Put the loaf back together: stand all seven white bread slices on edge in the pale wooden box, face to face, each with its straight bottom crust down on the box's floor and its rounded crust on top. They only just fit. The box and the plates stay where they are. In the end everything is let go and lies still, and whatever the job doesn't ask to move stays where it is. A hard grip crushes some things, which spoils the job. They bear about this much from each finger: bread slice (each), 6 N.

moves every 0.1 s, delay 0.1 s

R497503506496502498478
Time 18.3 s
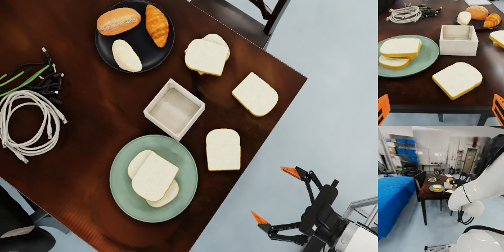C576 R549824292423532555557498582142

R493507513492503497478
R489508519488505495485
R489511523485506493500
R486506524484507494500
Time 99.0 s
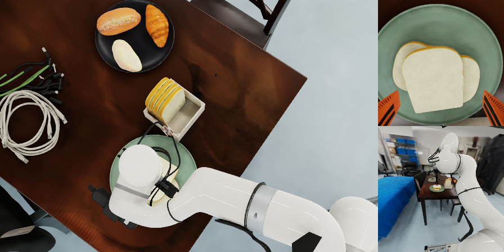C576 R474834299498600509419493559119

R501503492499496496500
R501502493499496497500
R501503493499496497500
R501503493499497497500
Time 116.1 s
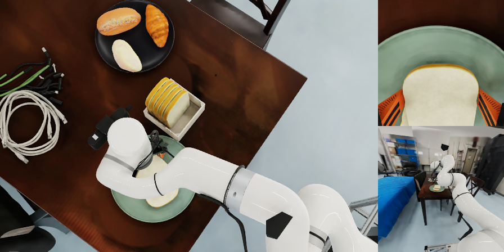C576 R470850306503600497566500576103

R499500502
hold
hold
hold
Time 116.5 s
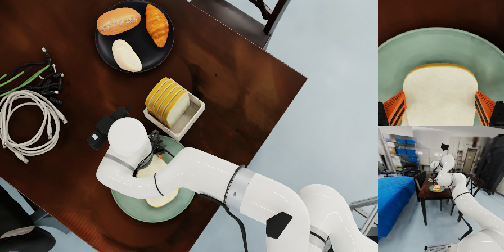C576 R470850306502600498565500576097

R500494500
R501488500
R504476498
R506468497
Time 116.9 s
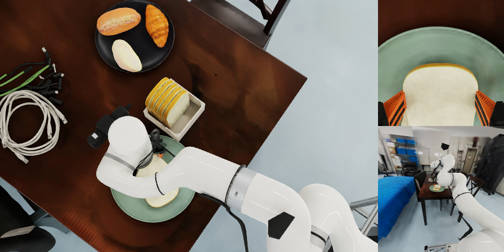C576 R470847306502600497566500576097

R503477498
R501492499
hold
hold
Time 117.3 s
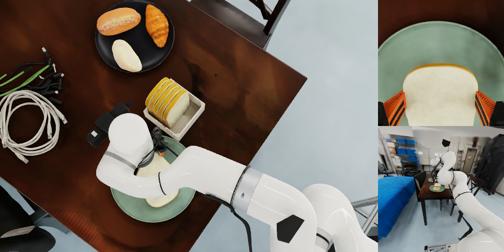C576 R471840306502600498565501576097

hold
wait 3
R497492509502500504500
R493483517504500509500
R492472525507500514500
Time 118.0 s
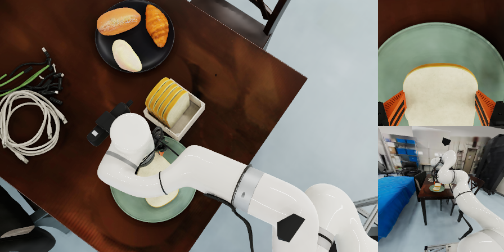C576 R470839308498600499565502576097

R495470527509500516500
R501470525510500517500
R505473521509499517500
R509476517509499516500
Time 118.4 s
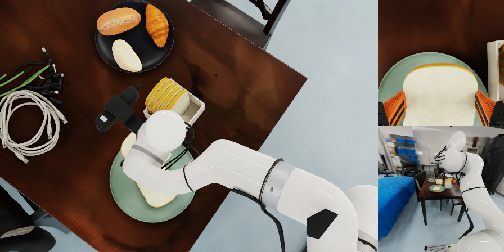C576 R467826318474596512564508577097

R511477517510501516500
R512478512511501516500
R513481509511500515500
R515485507512500515500
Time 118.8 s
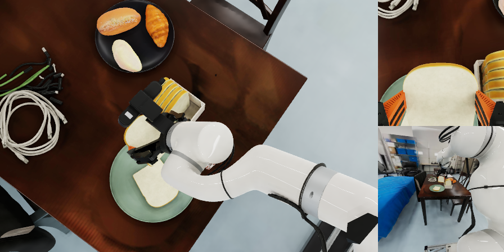C576 R470814325450582527561511578097

R516487507512501515500
R521493509512501514500
R525497514513502514500
R529502518513502513500
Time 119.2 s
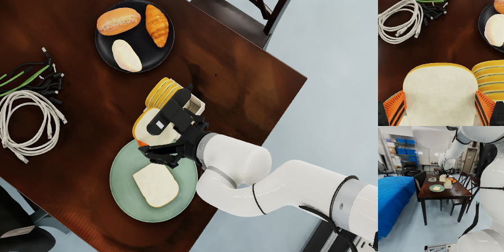C576 R475809330435565540560510579097

R531506519513501512500
R521506513508501507500
R520508512508501507500
R519501517511501510500
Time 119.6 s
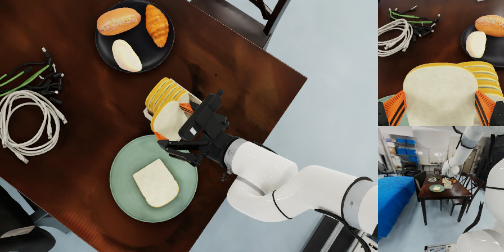C576 R485811337428547551560507579097

R520509514508501507500
R513508511508501506500
R510506512508501507500
R510508510507501506500
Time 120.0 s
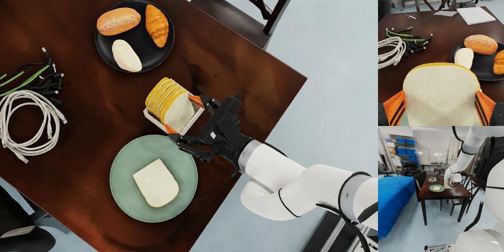C576 R491812343424532557561504579097

R508505508506500505500
R506503505504500504500
R503503505504500504500
R501502505505500505500
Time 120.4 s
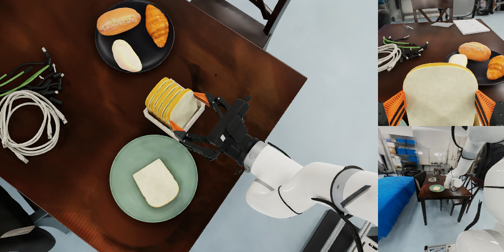C576 R494814346423522559561502579097

R501504504505500504500
R500503503505500504500
R500502504505500504500
R501503505505500504500
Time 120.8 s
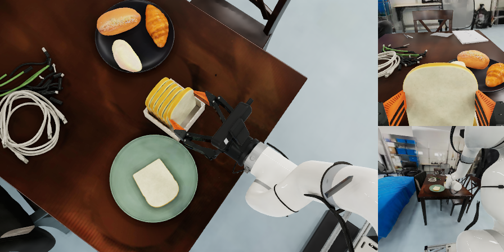C576 R493815347422514561561501579097

R501501503503500503500
hold
R500497500
R500497500
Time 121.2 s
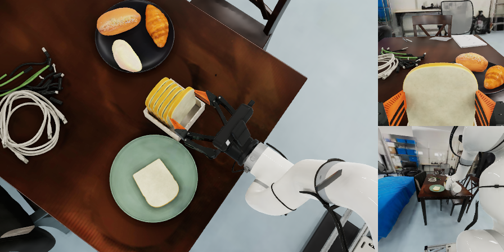C576 R494817348422510561561500579097

R500497500
R500498500
hold
hold
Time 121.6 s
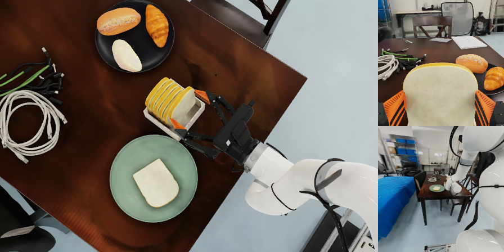C576 R494816348421509561561500579097

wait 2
R500514500
R499526500
R499529501
R498521502
R498516502
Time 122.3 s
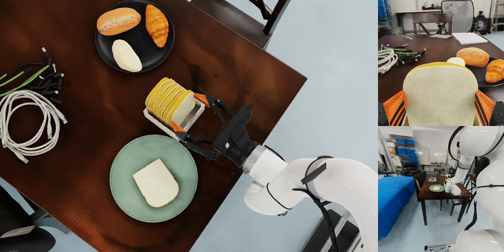C576 R494825348421509561561500579097

R498514502
R499511502
R499508501
R499506501
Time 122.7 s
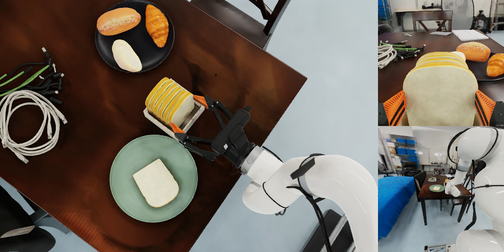C576 R493830349421509561561500579097

R499505501
R498504501
R498504502
R498504502
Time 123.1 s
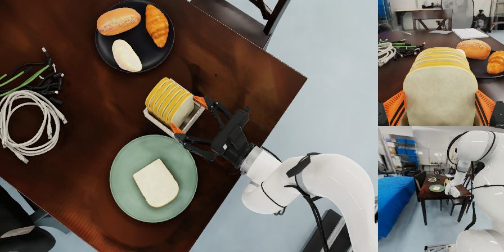C576 R493832349421509561561500579097

R499503501
R499502501501500500505
R499501501501500500505
R499501501500500500522
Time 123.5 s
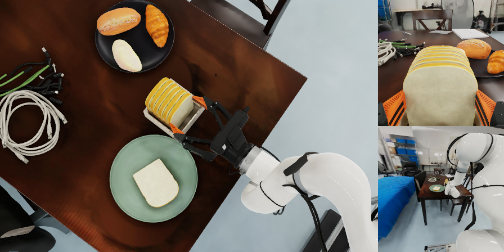C576 R492833349421509561561500579099

R499499501500501500520
R499500501500501500513
R499500499
hold
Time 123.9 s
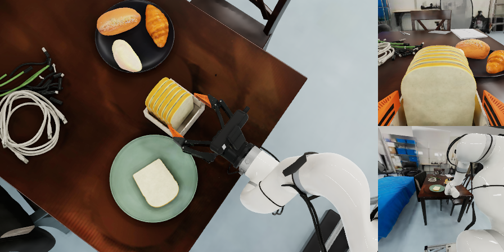C576 R492833350422509562562500579119

hold
hold
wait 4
R505498496
R511496491
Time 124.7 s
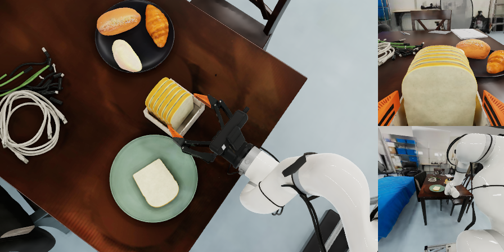C576 R493833349422509562562500579119

R516490486502499495500
R520485482503498489500
R513482479505496486500
R506482477508495485500
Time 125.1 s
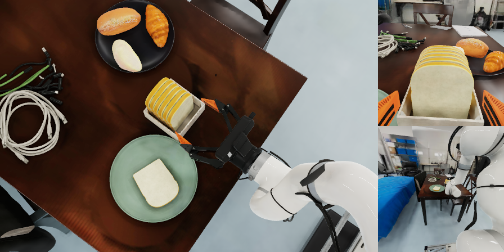C576 R499829343422515560560490580119

R495484476510493485500
R487485478510493486500
R479488481510492488500
R473489483511491488500
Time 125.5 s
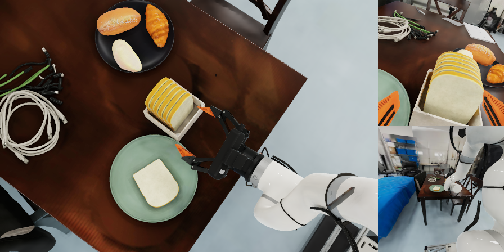C576 R495822333420524555545464582119

R469493487511491487500
R467493490510491487500
R468497493510492487500
R469500495509493487500
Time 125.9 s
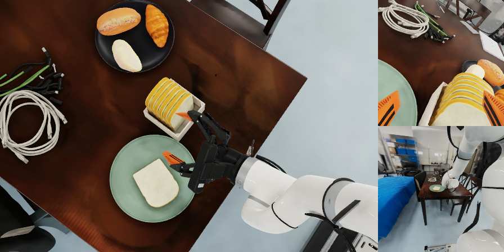C576 R484820329418530549528446579119

R471504497508492486500
R471504498508492485500
R475505499508492485500
R477504498507492486500
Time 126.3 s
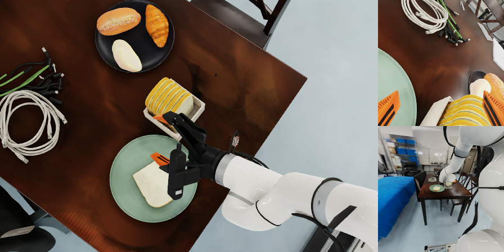C576 R471823327421543544503431572119

R480506498508491486500
R481506496508491486500
R485507495507491485500
R486505494507490486500
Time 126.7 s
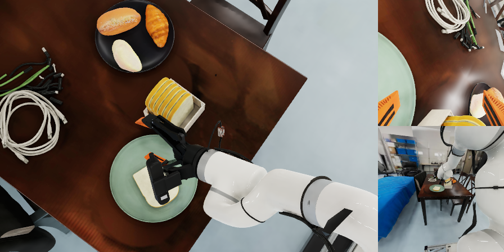C576 R465825325425553540481425564119

R489505493507490486500
R492507492507490486500
R493506490507489487500
R496507490506489487500
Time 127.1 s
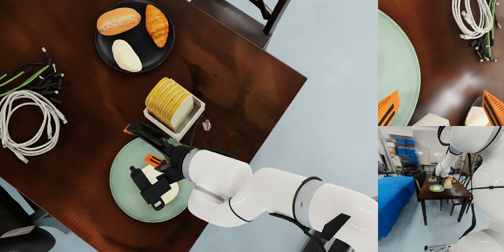C576 R461828322432564536456425550119

R498506490506489486500
R499506490506488486500
R501506488505487487500
R503506487504488487500
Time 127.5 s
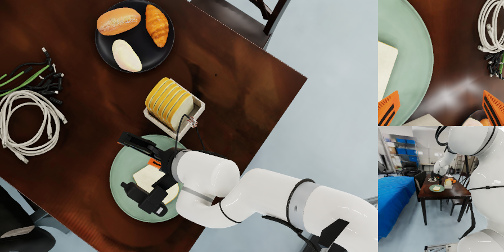C576 R461831317441575530432434531119

R505506487504488487500
R506506487504487487500
R508506487503487487500
R509506487502487487500
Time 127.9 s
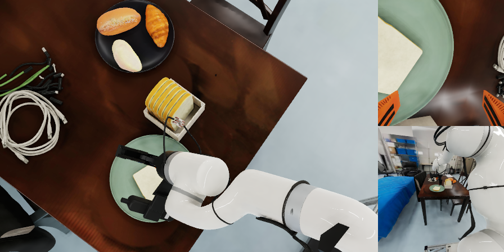C576 R464833312450583525418445515119

R511506486502487487500
R512506486502487488500
R514506486501486487500
R516506486501486487500
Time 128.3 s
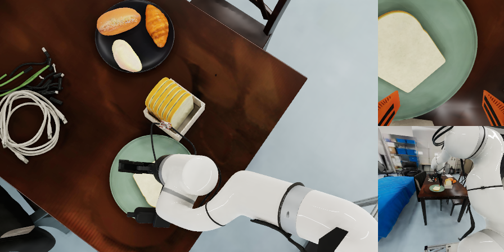C576 R469836306462590519408462496119

R515505486501486488500
R515505486500486488500
R515506487500486488500
R513506487500486489500
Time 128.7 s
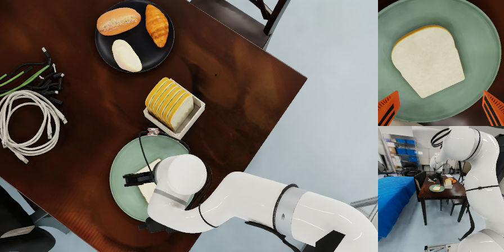C576 R475838300475596513406479475119

R508504492500492493500
R506504494500493494500
R507505492500490492500
R506506492500490493500
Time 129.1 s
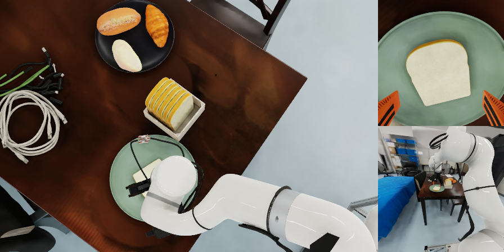C576 R479840295486599509409491459119

R503503496500495496500
R502503497500496496500
R501504496500495496500
R501505496499495496500
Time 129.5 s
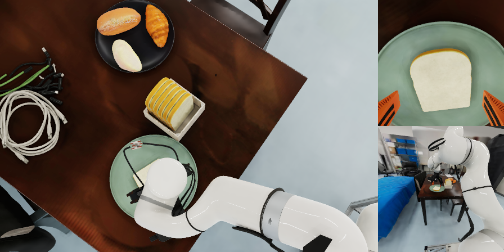C576 R480841294489599509412495453119

R502504497500495496500
R501504497500495497500
R501504496500495497500
R502503498500497498500
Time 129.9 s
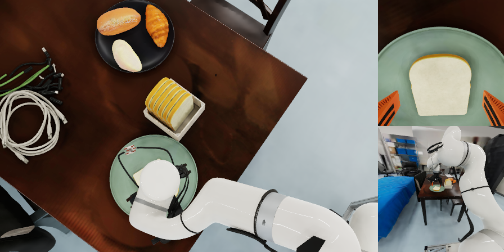C576 R480843292493599508416498446119

R501502499
R502501500
R502501501
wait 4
R501511501499500499493
R500522502498500498493
